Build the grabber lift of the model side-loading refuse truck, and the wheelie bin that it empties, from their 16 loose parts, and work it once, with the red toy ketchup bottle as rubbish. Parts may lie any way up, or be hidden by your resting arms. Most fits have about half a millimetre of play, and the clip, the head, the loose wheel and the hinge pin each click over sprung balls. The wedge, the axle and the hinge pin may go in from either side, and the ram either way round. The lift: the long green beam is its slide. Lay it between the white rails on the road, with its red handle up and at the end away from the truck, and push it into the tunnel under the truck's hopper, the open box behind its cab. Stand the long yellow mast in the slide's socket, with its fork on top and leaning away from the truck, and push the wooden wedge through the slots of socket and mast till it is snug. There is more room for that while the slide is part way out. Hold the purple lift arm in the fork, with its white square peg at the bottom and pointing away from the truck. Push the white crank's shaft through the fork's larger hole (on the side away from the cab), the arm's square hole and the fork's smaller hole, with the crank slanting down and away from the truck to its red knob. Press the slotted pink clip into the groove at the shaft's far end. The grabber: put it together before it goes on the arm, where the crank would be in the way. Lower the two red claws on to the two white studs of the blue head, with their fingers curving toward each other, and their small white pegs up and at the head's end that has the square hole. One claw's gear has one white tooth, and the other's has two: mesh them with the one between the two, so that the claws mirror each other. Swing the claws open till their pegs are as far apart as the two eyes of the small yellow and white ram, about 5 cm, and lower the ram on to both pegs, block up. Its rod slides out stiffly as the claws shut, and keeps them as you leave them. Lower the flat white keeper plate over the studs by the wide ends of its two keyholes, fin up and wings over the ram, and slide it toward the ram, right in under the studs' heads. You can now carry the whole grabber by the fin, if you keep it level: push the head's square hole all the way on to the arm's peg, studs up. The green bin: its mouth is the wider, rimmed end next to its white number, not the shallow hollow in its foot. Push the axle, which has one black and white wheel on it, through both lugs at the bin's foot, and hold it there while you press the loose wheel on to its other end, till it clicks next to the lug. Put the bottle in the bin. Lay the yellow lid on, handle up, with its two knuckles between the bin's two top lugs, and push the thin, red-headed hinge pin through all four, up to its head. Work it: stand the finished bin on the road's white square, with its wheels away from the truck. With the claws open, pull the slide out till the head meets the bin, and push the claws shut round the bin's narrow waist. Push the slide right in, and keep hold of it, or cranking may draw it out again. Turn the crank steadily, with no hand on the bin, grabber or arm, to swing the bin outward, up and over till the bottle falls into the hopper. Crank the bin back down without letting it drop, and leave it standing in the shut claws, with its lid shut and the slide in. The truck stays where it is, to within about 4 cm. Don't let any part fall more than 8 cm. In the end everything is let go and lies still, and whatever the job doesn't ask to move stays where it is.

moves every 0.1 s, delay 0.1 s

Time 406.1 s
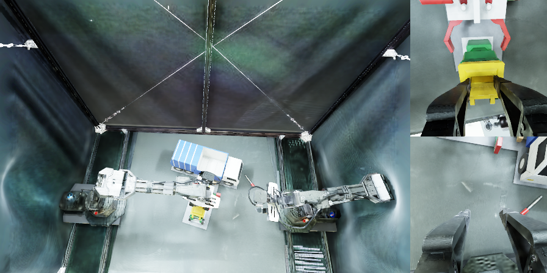C564 R564770299452587506512500599036 L503781298494600503596507472030

L499507501
L499507500
L500507500
L500505500
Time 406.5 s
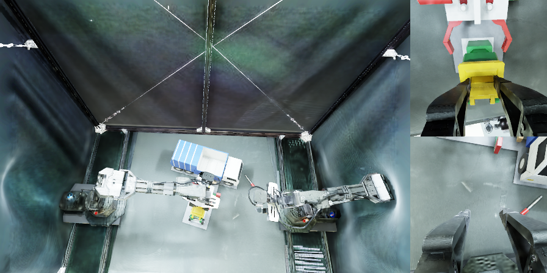C564 R564770299452587506512500599036 L503783298494600503596507472030

L500503500
L500502501
L500502500
L500502500
L500502500
L500502501
L500502500
hold
R501502503501499500494
R502504506501497499494
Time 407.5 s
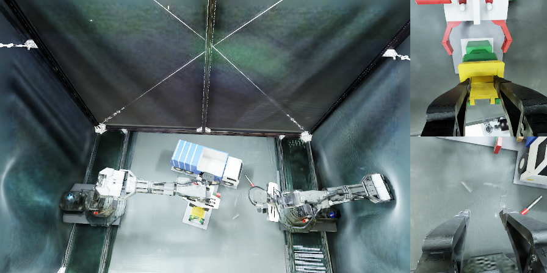C564 R564770300452587506511500599032 L503784298494600503596506472030

R502507509502492499500
R503509510503488498500
R504509509503486498500
R504510508502486497500
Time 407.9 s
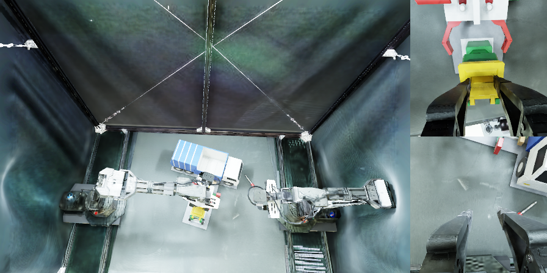C564 R565772303453588503497495600030 L503784298494600503596506472030

R503510507502485497500
R504511507502485497500
R504512507502484496500
R505512508502484496500
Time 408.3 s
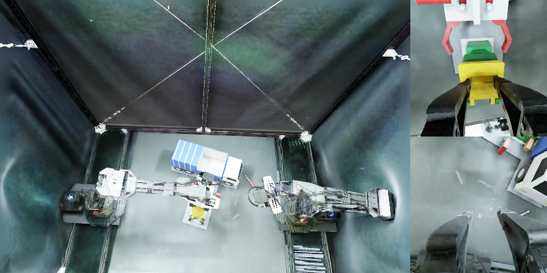C564 R566775306455589497475491596030 L503784298494600503596506472030

R505513508502483496500
R504513508503482496500
R504513508503481495500
R504512507502480495500
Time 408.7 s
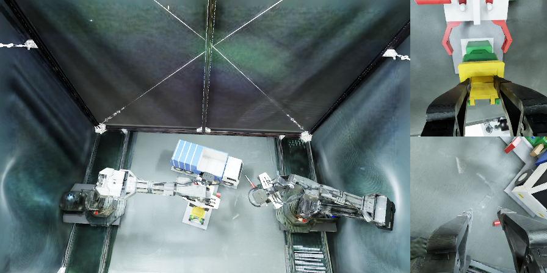C564 R568779309461592492452488587030 L503784298494600503596506472030

R504511508502480496500
R502509510503481497500
R501508510504481498500
R501507509504480498500
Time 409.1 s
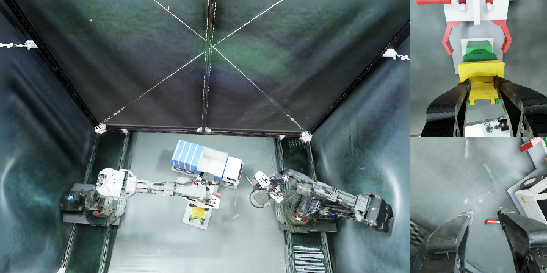C564 R570784313470594486428487568030 L503784298494600503596506472030

R501508509503480497500
R501507510503480497500
R502508510504480497500
R502508510504480497500
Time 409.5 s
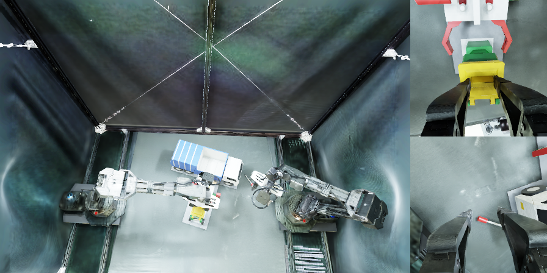C564 R572787317477596484414488549030 L503784298494600503596506472030

R502508511504480497500
R502509511504480497500
R502509511505480497500
R502509510505479497500
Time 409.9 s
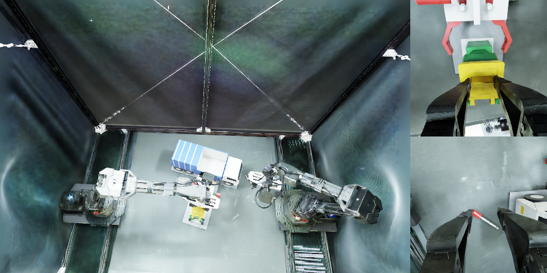C564 R573791321485598484404489524030 L503784298494600503596506472030

R502509510505479497500
R502509510505479497500
R503509510505479497500
R503510510505479497500
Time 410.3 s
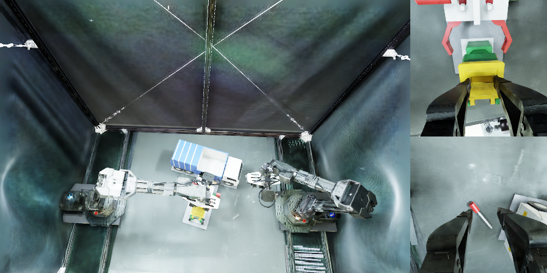C564 R575795325493599487400493497030 L503784298494600503596506472030

R502510510505479497500
R501510509505479497500
R502511508505478497500
R502510507504479497500
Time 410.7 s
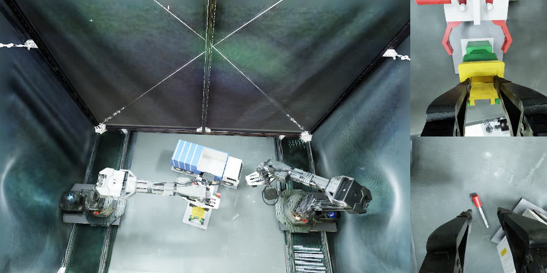C564 R576799329500600492404497471030 L503784298494600503596506472030

R501506504503486498500
R501506502502491498500
R500506501502492499500
R501508500501493499500
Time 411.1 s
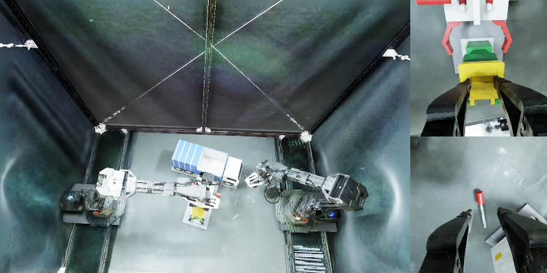C564 R576801331502600495409500459030 L503784298494600503596506472030

R502508499501493499500
R503508500501493499500
R505509498500493498500
R505507497500495498500
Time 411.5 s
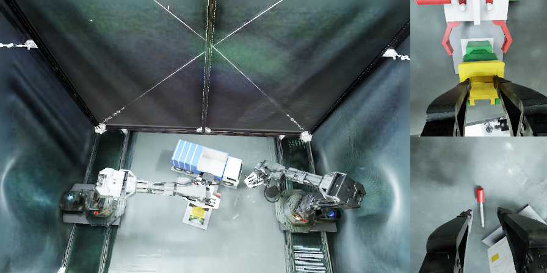C564 R576804333503600498412501452030 L503784298494600503596506472030

R505504496500497498500
R505503495
R504502495
R504502495
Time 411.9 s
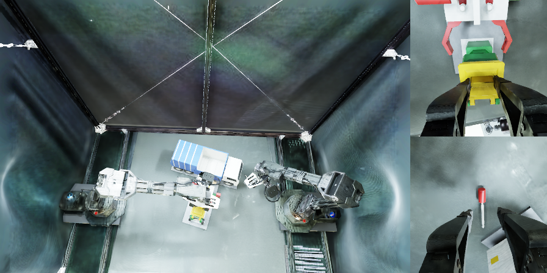C564 R576804333503600498413502451030 L503784298494600503596506472030

R505502495
R504501496
R502500498
hold
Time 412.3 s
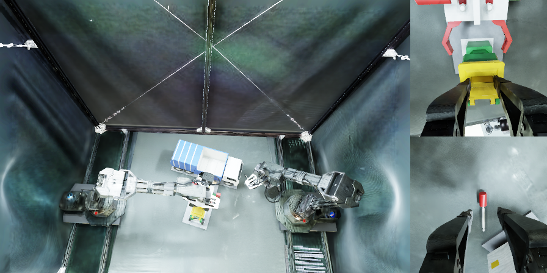C564 R577805332505600497413503450030 L503784298494600503596506472030

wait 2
R500504500
R500509499499499500500
R500516499
R501519499
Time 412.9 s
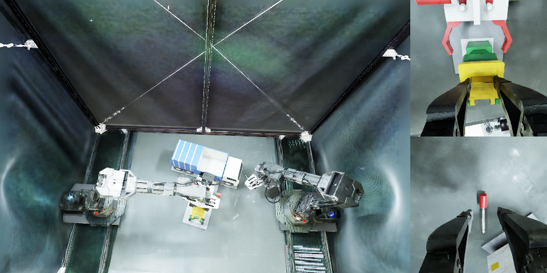C564 R577807332504600497414502449030 L503784298494600503596506472030

R501518499
R501513499
R501511499
R501511499
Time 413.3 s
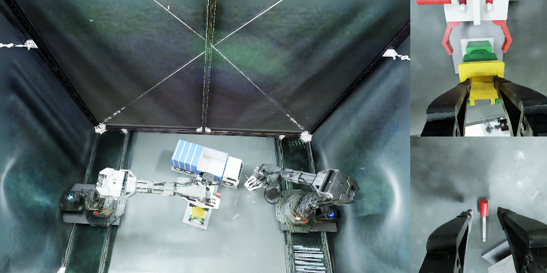C564 R577811332504600497414502449030 L503784298494600503596506472030

R500511499
R501511499
R501510498
R501510499
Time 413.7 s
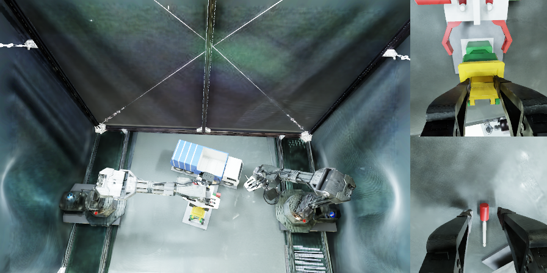C564 R577814332504600497414502449030 L503784298494600503596506472030

R500508499
R501505499
R501503499
R501503499
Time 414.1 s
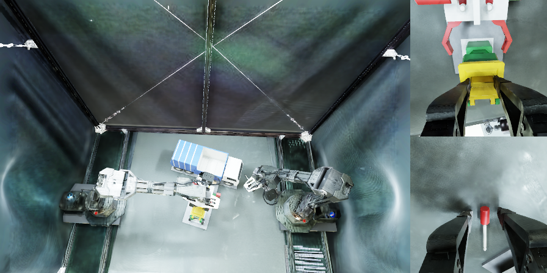C564 R577816332504600497414502449030 L503784298494600503596506472030

R501502499
R501502499
R500502499
R501502499
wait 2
R500501500500501499494
R500501500500501499494
R501501500500500499487
R502502500499500499487
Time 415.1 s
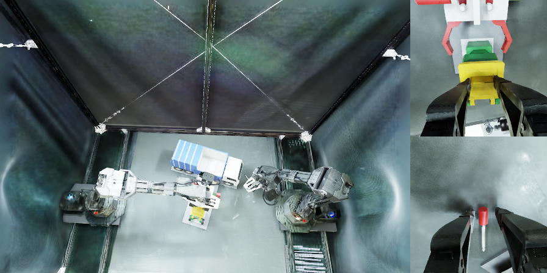C564 R577816331504600497414502449021 L503784298494600503596506472030

R503502500500500499489
R503501501500501499491
R503501502500501499493
R503501502500501499493
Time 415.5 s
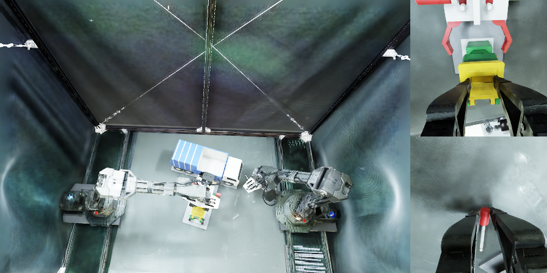C564 R576816331503600497414501449011 L503784298494600503596506472030

R503501502500501499495
R503501502500501499504
R503501502
R503501502
R503501502
